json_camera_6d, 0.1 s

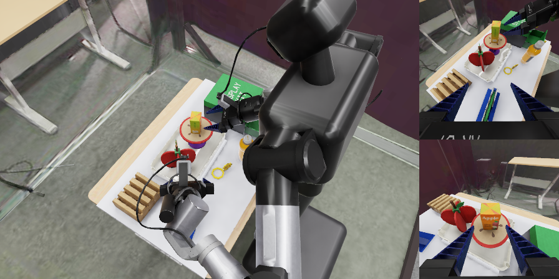R -10 -77 1258, -89 16 42, 11 -83 55, 74. L -73 137 1072, -4 -29 96, 100 -4 3, 103. Camera 1182, 0 -55 -84
{"right": {"position": [-0.010, -0.077, 1.258], "rotation": [-0.432, -0.536, -0.725, 0.111, -0.830, 0.547], "gripper": 0.074}, "left": {"position": [-0.073, 0.137, 1.072], "rotation": [-0.028, -0.956, -0.291, 0.999, -0.038, 0.029], "gripper": 0.103}}

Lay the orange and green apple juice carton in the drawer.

{"right": {"position": [-0.020, -0.077, 1.263], "rotation": [-0.430, -0.537, -0.726, 0.112, -0.829, 0.547], "gripper": 0.075}, "left": {"position": [-0.074, 0.137, 1.072], "rotation": [-0.028, -0.956, -0.291, 0.999, -0.039, 0.030], "gripper": 0.103}}
